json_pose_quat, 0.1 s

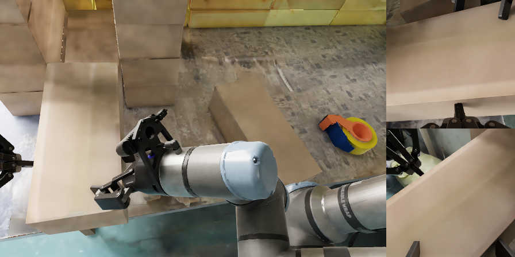R 297 54 244, 38 65 -66, 71 -66 -24, 88. L 349 201 239, 14 -66 -73, -97 7 -25, 0. Camera 85 7 754, 47 -24 -85, -25 -96 13
{"right": {"position": [0.297, 0.054, 0.244], "rotation": [0.260, -0.854, -0.318, -0.319], "gripper": 0.088}, "left": {"position": [0.349, 0.201, 0.239], "rotation": [0.174, 0.600, -0.712, 0.320], "gripper": 0.000}}

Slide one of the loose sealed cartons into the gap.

{"right": {"position": [0.299, 0.056, 0.246], "rotation": [0.260, -0.854, -0.318, -0.321]}, "left": {"position": [0.349, 0.201, 0.240], "rotation": [0.175, 0.600, -0.712, 0.321]}}
